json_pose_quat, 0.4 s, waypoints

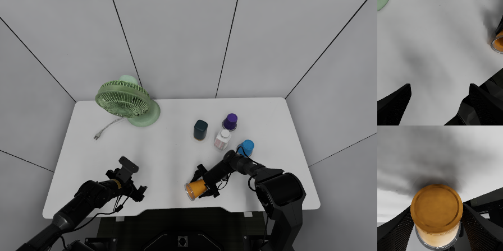R 228 -73 31, -33 59 -73, -89 -46 3, 65. L 235 174 136, 33 -25 -91, -58 -81 1, 87. Camera 79 -19 885, 47 -2 -88, -1 -100 2
{"right": {"position": [0.228, -0.073, 0.031], "rotation": [0.177, -0.792, 0.489, 0.319], "gripper": 0.065}, "left": {"position": [0.235, 0.174, 0.136], "rotation": [0.068, 0.931, -0.297, 0.201], "gripper": 0.087}}

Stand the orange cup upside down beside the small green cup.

{"right": {"position": [0.230, -0.071, 0.034], "rotation": [0.178, -0.794, 0.490, 0.311], "gripper": 0.056}, "left": {"position": [0.236, 0.174, 0.136], "rotation": [0.069, 0.930, -0.301, 0.200], "gripper": 0.088}}
